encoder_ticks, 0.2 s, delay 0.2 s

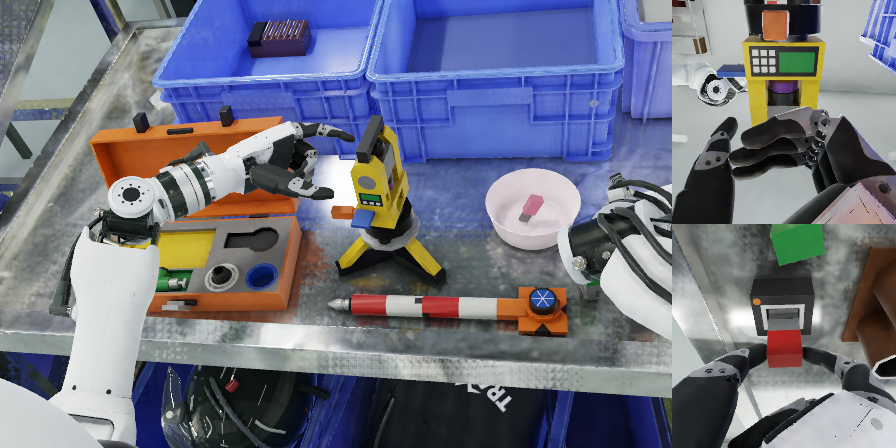R joints -94 -53 101 -101 26 46 64, 505 -358 65, -6 -36 -93, 99 -15 -1, 23, tips 14 102 190, 12 156 200, -3 112 149, -21 118 147, -39 122 154. L joints -54 3 -8 -56 -8 18 -52, 609 -4 155, -20 -97 15, 98 -21 -1, 81, tips 72 85 183, 63 190 186, 66 116 142, 83 113 134, 100 129 128. Camera 3 -176 721, 66 21 -72, 10 -98 -19
983,1440,3198,894,2339,2573,2772,23,14,102,190,12,156,200,-3,112,149,-21,118,147,-39,122,154,1429,2080,1954,1416,1958,2248,1461,81,72,85,183,63,190,186,66,116,142,83,113,134,100,129,128

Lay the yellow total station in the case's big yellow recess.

1008,1441,3201,891,2343,2588,2752,0,14,102,190,12,155,200,-3,112,149,-21,118,147,-39,122,154,1440,2048,1940,1407,1950,2252,1482,86,72,85,183,63,190,186,66,116,142,83,113,134,100,129,128
